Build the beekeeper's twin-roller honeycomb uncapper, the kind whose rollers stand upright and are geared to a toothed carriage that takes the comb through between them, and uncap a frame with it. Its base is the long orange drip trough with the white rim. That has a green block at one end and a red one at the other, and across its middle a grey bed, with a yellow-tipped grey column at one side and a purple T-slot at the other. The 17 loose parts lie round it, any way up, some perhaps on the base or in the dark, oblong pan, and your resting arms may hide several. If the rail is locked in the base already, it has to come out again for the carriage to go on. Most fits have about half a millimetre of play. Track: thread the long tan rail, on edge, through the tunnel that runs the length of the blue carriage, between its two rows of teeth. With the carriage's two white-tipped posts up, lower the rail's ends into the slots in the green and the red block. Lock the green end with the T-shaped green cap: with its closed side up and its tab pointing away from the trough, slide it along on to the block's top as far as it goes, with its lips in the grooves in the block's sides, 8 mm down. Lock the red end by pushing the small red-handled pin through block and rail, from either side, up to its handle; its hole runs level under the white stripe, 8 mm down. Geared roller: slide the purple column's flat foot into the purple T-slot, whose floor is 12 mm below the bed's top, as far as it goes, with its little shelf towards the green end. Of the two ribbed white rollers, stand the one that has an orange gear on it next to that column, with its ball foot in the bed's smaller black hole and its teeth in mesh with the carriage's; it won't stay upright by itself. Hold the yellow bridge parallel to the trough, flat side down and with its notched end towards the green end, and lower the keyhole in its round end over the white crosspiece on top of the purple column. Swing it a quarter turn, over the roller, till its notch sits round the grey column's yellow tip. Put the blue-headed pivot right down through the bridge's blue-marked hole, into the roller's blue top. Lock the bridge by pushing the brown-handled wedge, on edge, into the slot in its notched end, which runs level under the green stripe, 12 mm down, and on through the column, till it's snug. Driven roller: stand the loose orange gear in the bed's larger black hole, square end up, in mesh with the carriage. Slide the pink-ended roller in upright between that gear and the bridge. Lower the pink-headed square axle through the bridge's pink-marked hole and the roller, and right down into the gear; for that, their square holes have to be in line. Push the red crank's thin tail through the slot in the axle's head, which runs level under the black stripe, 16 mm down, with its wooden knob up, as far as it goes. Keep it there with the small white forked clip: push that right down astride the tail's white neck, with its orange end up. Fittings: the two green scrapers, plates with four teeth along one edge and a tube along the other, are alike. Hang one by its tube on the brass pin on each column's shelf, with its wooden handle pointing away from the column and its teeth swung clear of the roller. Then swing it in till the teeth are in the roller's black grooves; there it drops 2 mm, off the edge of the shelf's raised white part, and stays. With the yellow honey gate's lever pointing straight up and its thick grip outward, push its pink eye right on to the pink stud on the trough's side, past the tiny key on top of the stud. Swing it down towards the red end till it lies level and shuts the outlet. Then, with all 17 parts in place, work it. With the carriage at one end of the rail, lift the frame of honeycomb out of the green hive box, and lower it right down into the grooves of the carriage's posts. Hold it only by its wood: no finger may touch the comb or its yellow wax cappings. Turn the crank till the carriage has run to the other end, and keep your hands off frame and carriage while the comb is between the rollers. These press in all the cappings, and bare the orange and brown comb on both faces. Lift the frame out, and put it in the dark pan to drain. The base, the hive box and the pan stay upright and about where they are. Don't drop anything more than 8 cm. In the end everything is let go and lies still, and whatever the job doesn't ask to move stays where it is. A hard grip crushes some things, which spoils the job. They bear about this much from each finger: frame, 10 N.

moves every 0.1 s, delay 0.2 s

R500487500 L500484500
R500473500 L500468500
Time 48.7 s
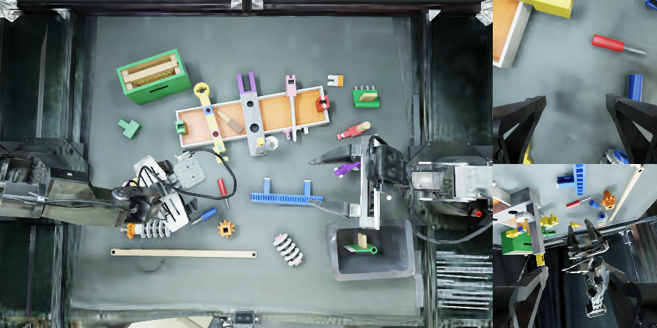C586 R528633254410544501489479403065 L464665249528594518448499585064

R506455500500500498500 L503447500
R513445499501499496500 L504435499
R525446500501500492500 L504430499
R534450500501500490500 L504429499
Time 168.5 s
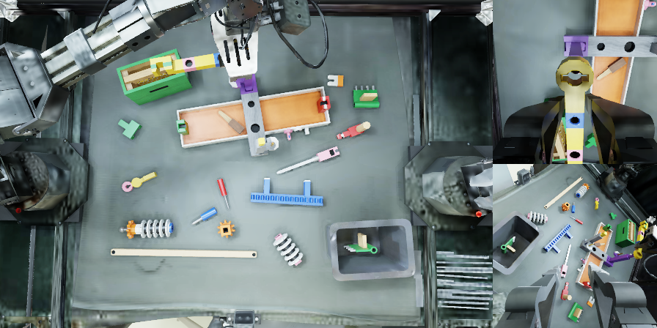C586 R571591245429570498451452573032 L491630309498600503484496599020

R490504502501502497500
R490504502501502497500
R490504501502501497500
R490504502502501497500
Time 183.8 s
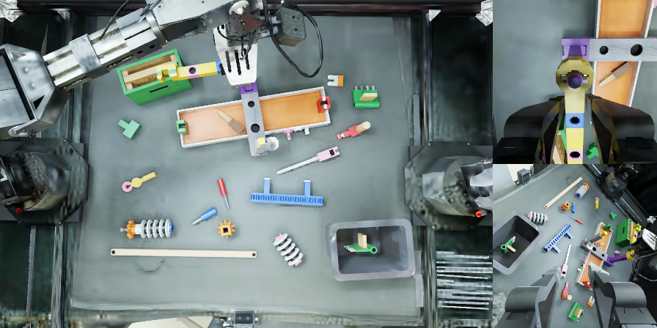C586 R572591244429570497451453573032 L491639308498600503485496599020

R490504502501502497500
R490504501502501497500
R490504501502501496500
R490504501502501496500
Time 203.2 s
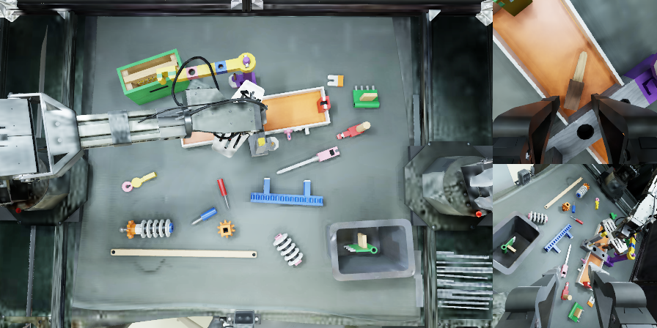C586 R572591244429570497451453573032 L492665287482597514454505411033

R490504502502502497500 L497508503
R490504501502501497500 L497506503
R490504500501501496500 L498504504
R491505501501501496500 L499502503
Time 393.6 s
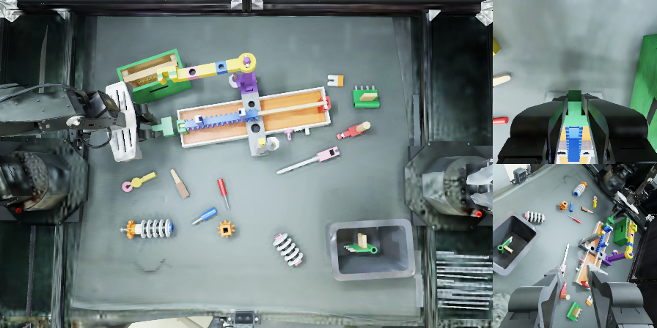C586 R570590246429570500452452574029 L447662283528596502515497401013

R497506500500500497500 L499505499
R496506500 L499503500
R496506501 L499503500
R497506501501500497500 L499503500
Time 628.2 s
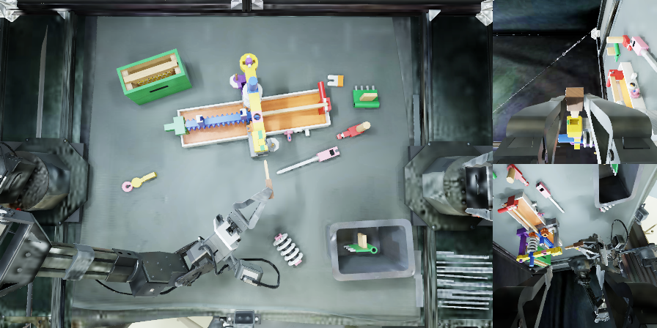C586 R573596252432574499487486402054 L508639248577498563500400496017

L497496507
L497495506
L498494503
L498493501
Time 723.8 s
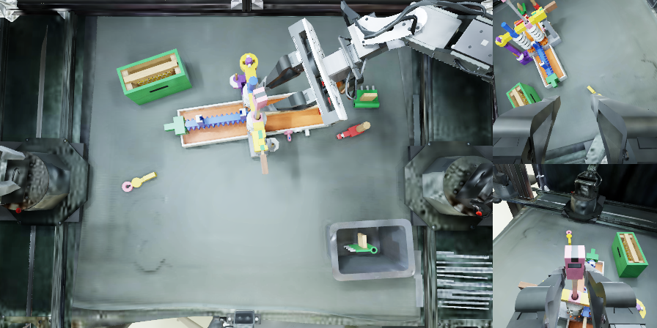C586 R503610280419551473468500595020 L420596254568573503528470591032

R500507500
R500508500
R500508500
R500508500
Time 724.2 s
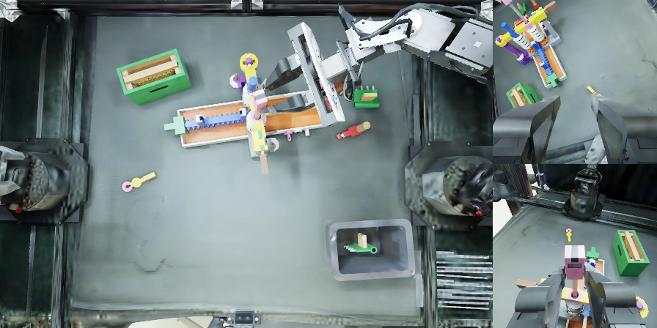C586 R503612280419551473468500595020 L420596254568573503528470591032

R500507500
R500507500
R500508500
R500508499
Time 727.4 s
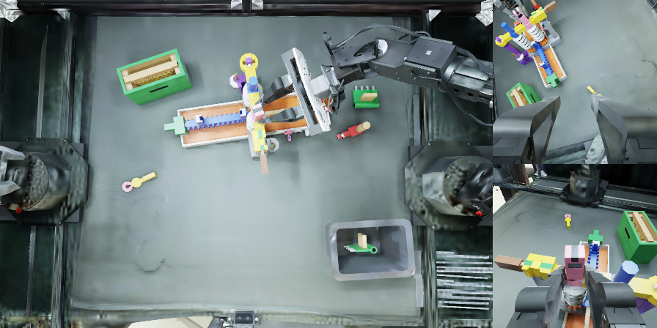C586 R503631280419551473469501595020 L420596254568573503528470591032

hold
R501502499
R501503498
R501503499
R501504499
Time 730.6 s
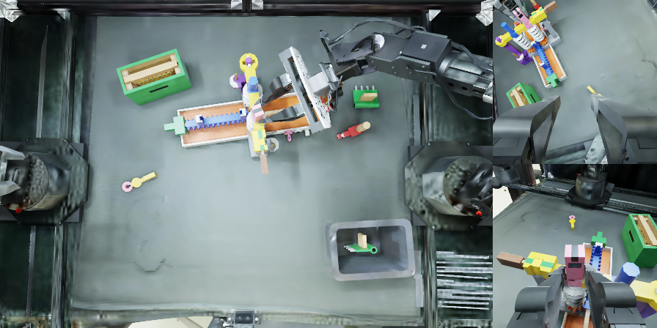C586 R503631280420550467462500592020 L420596254568573503528470591032

R501504500501504499500
R501504499501508499500
R501503500501510499500
R502503500500510498500
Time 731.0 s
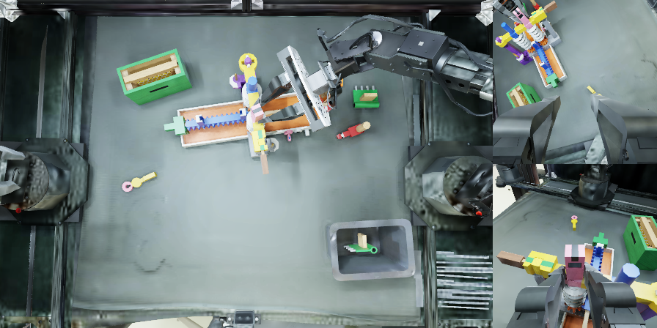C586 R503631280419550468464500593020 L420596254568573503528470591032

R501503500500510499500
R501503499500509499500
R501503499500509499500
R502503500500507499500
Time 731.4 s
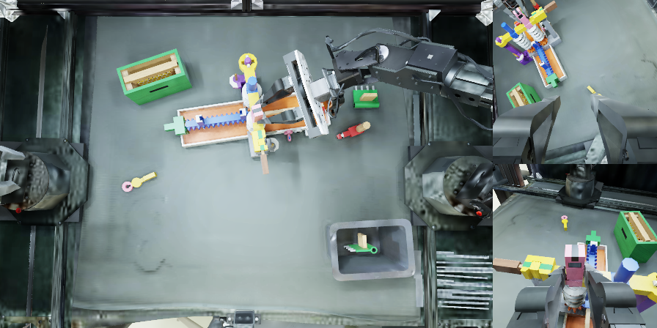C586 R502631280416550478475500597020 L420596254568573503528470591032

R502503500500506499500
R502504499500499499500
R502503499500494499500
R502504499500490498500
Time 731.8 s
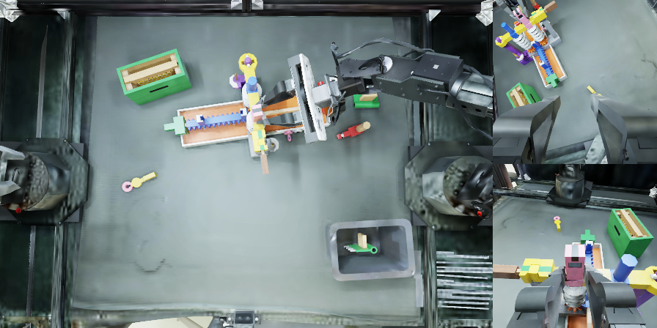C586 R502631280415550484481500598020 L420596254568573503528470591032

R502503500500488499500
R501503500500492499500
R502504499500495499500
R501504500
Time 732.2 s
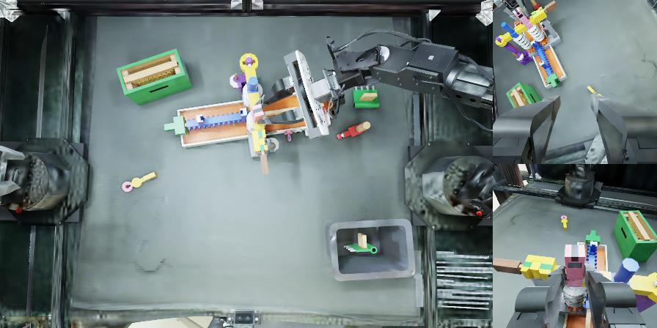C586 R503631280417550475471501596020 L420596254568573503528470591032

R501504500
R501503500
R501503500
R501503499
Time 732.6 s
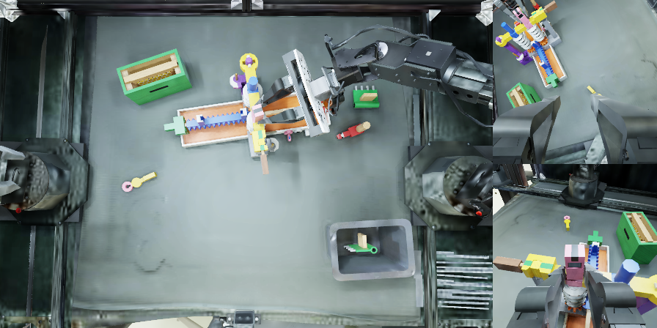C586 R503631280417550474470501595020 L420596254568573503528470591032

R501503500
R501504500
R501503500
R501503500
R501503500
R501503500
R501503500
R501503500
R501503500
R501503500
R501503500
R500502500
R500499500500500500500
R500500499500500500515
R500500499500500500515
R500499499500500500509
hold
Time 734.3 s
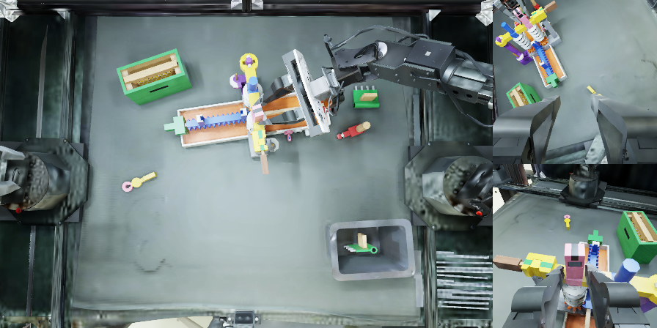C586 R503632280418550474470500595033 L420596254568573503528470591032

R500498499
R500498499
R499498499
R512490503
R525483507
R531478497500495499500
R531478485501491498500
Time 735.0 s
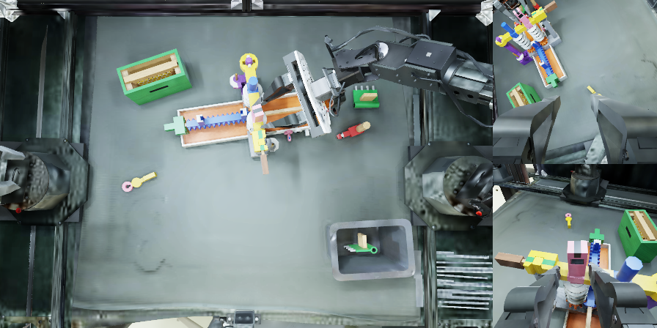C586 R506631280419551472468501595034 L420596254568573503528470591032

R520484483501492498500
R513492475501491497500
R510496467501489496500
R508497463501488495500
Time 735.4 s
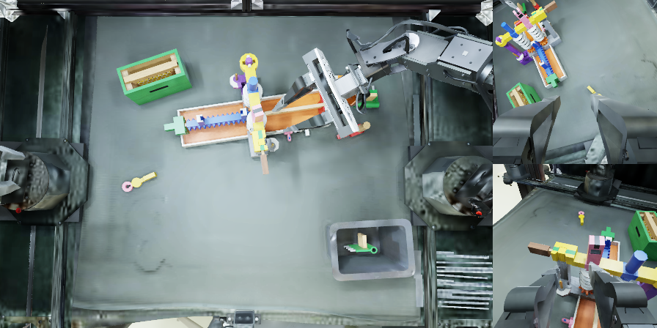C586 R514627276423554466460501592034 L420596254568573503528470591032

R509498460502486495500
R511499460503486494500
R511499464503487495500
R513500465503487494500
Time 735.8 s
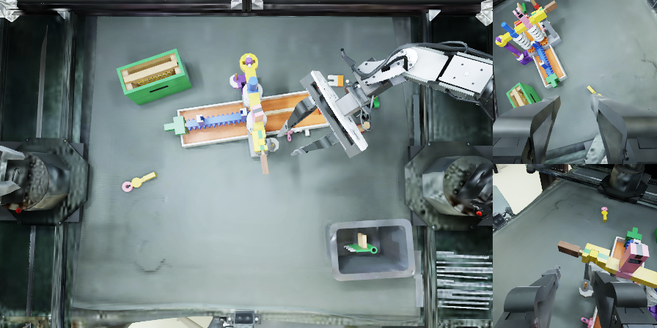C586 R517628262434560455446502584034 L420596254568573503528470591032

R515501464503486493500
R514500468503488495500
R516501468504487495500
R519502467505486493500
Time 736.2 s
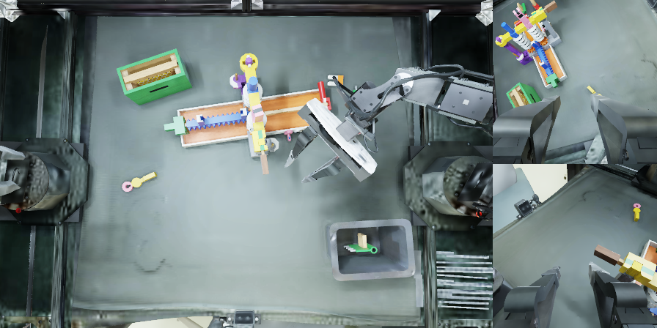C586 R522629250447566448433504574034 L420596254568573503528470591032

R516501472504488494500
R518501472506488494500
R521502471507487494500
R518501477505489495500
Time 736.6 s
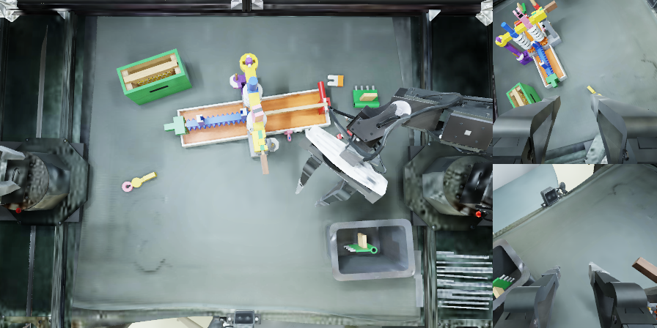C586 R528631240460573445423506563034 L420596254568573503528470591032

R521502477506488495495
R526504476509487493495
R520503481507490495500
R521503482507489495500
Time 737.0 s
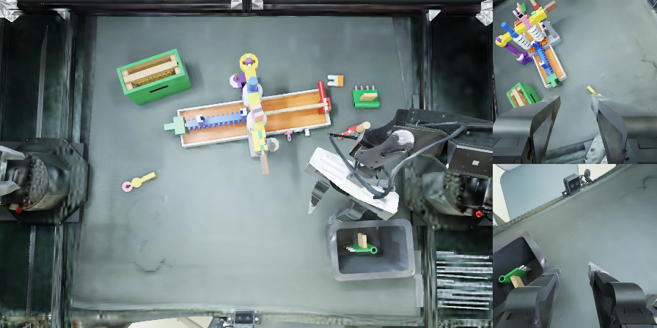C586 R536633231475580446414507551030 L420596254568573503528470591032

R525504483509487495500
R530504480512484494500
R532505481514484494500
R531504486515485496500
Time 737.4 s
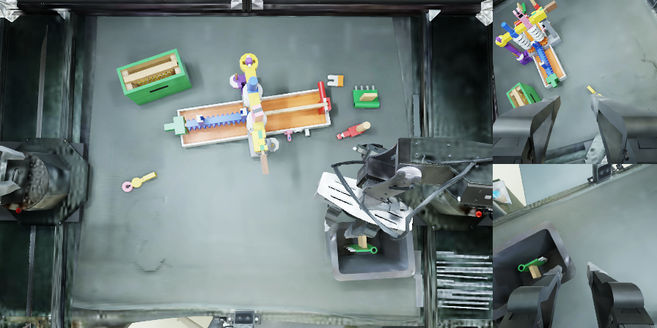C586 R544635224488587452408508537030 L420596254568573503528470591032

R529504490515485497500
R527504493516485498500
R526504496517485499500
R524503498517486501500
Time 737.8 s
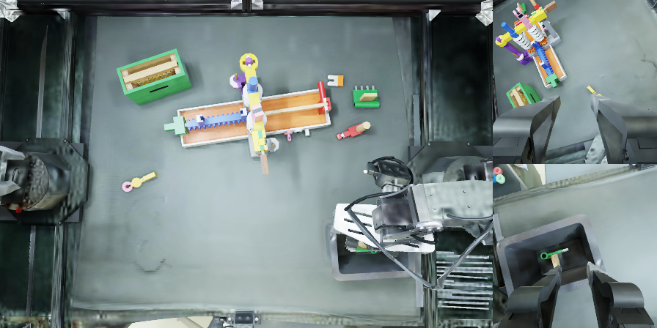C586 R555637219500595468402507521030 L420596254568573503528470591032

R521502499517486502500
R518504501517487504500
R515506502517487506500
R509509503511491504500
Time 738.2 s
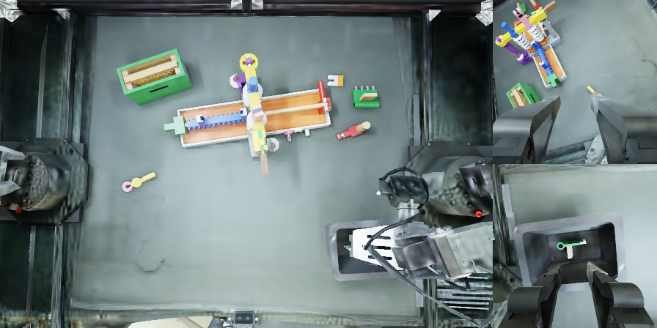C586 R564639217503599488400503504030 L420596254568573503528470591032

R503511503506495502500
R500511504503499502500
R500511503
R500510501
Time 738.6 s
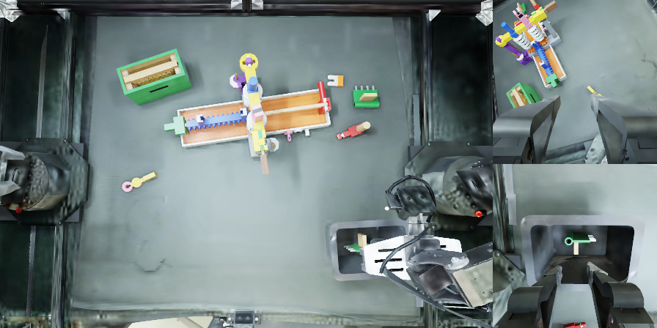C586 R566643218500600497400499495030 L420596254568573503528470591032

R500507501
R499507501
R500508501
R500508501
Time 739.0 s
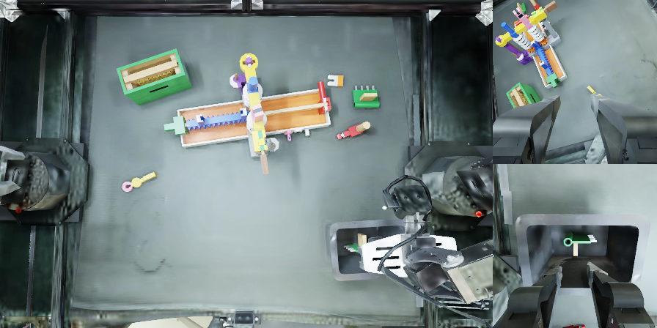C586 R566646218499600497400499495030 L420596254568573503528470591032

R500505501
R500503501
R500501501
hold
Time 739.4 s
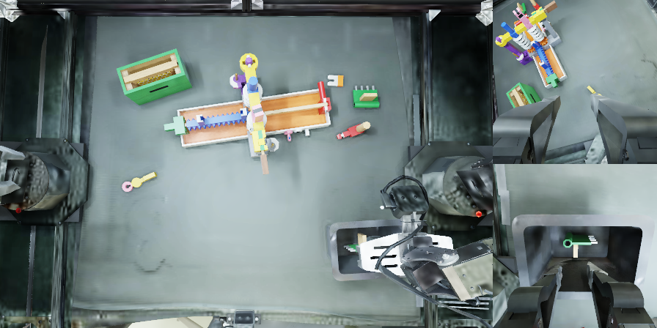C586 R567647218499600497400499495030 L420596254568573503528470591032

hold
hold
hold
hold
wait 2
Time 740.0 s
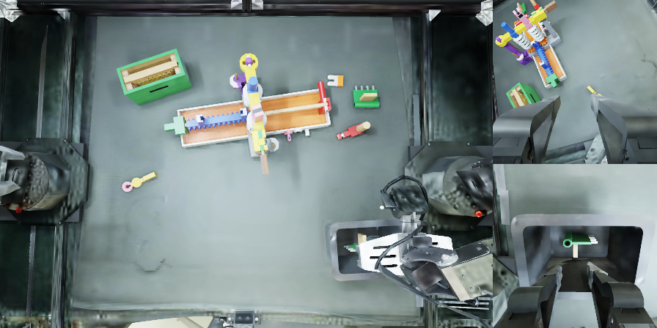C586 R566648218499600498400499495030 L420596254568573503528470591032

R499503500
R500506500
R500507500
R501508501
R501509501
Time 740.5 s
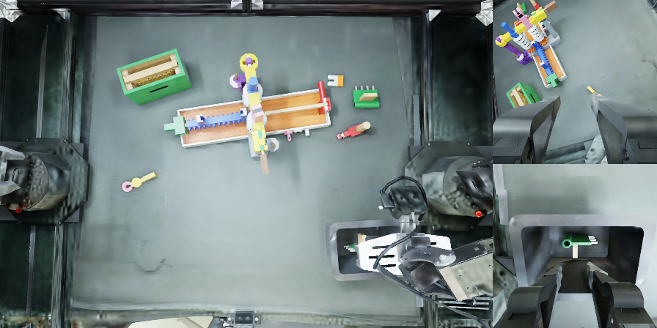C586 R566649218499600498400499496030 L420596254568573503528470591032

R501508501
R500508501
R501509501
R501509501
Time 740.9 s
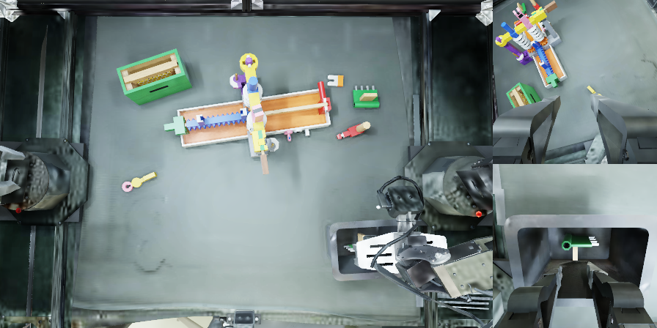C586 R566651218499600498400499495030 L420596254568573503528470591032

R501508501
R500509501
R501509501
R501508501
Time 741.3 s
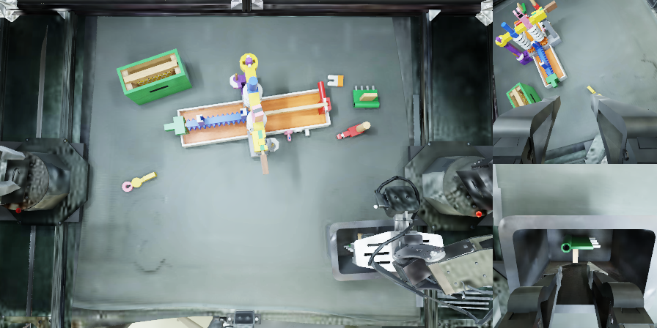C586 R566654218499600498400499495030 L420596254568573503528470591032

R501509501
R500508501
R501508501
R501509501
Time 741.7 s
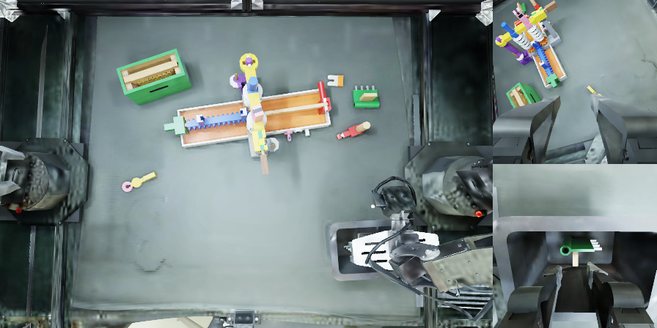C586 R566657218499600498400499495030 L420596254568573503528470591032

R501508501
R501509502
R501509502
R501508501
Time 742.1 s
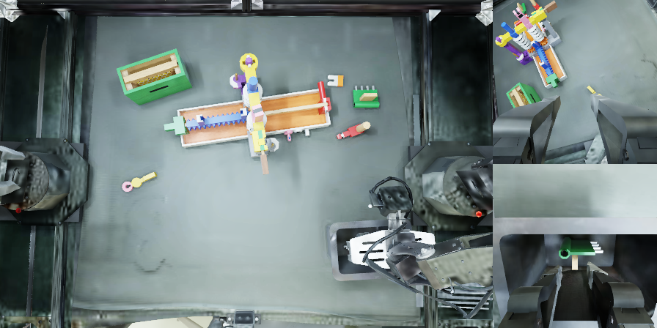C586 R566659218499600498400499495030 L420596254568573503528470591032

R501508501
R501509502
R501508502
R501508501
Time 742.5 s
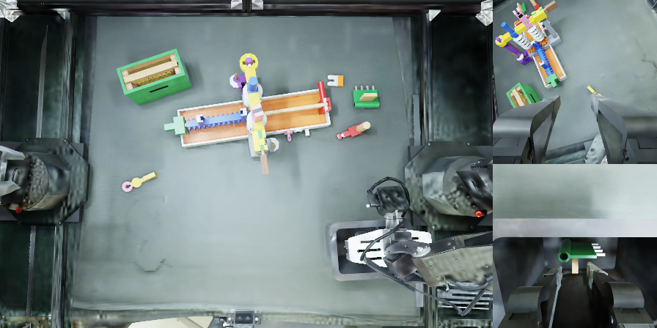C586 R566662218499600498400499495030 L420596254568573503528470591032

R501509502
R501508502
R501508502
R501507501
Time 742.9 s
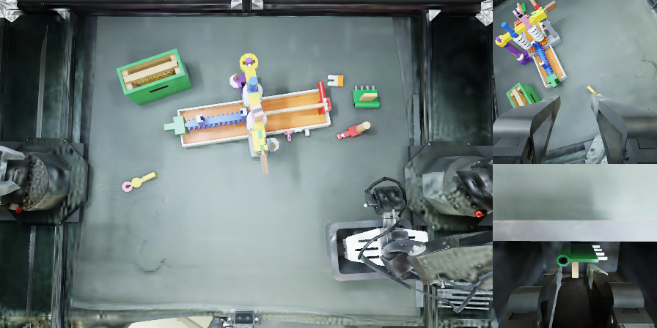C586 R566664218499600498400499495030 L420596254568573503528470591032

R502507501
R501507502
R501505502
R502503502
